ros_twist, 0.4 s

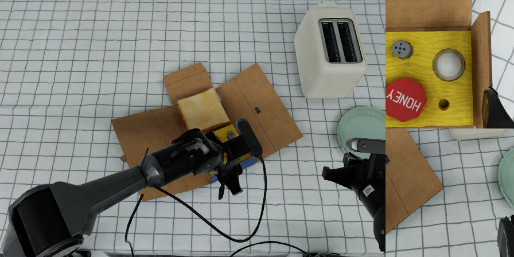R 216 -318 193, 71 -6 -70, -8 -100 0, 0. L 221 -81 118, 15 -37 -92, -91 -40 1, 22. Camera -2 7 857, 39 1 -92, 1 -100 0

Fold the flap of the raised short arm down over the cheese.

right_twist: {linear: {x: 0.000, y: 0.006, z: -0.002}, angular: {x: 0.00, y: 0.00, z: 0.04}}
right_gripper: {position: 0.000}
left_twist: {linear: {x: 0.006, y: -0.001, z: 0.003}, angular: {x: -0.01, y: -0.02, z: 0.01}}
left_gripper: {position: 0.019}
